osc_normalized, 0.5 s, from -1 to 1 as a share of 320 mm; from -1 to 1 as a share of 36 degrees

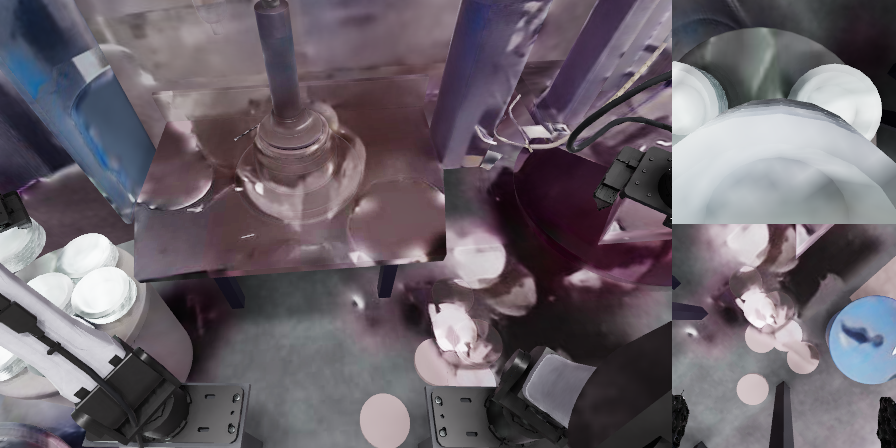R 195 -381 187, 28 -22 -93, -61 -79 0, 94. L 275 597 24, 26 19 -95, 59 -81 0, 87. Camera -82 -9 561, 58 2 -81, 2 -100 -2

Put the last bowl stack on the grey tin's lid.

[0.000, 0.000, 0.000, 0.000, 0.000, 0.000, -1.00, 0.100, 0.179, -0.279, 0.002, 0.001, 0.033, -0.62]
